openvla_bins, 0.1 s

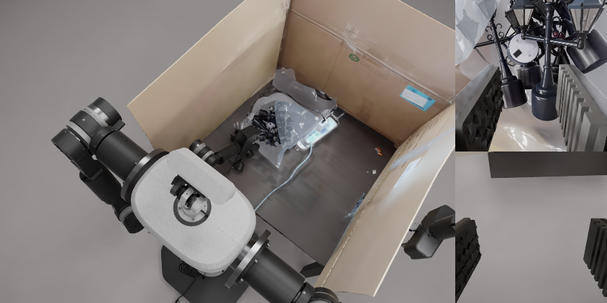R 521 245 1116, -1 34 94, 65 -71 27, 56. L 118 -66 1570, 61 -37 70, -34 68 65, 28. Camera 1559, 0 -34 -94

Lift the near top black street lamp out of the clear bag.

128 128 128 128 128 128 178 128 126 130 123 121 129 90
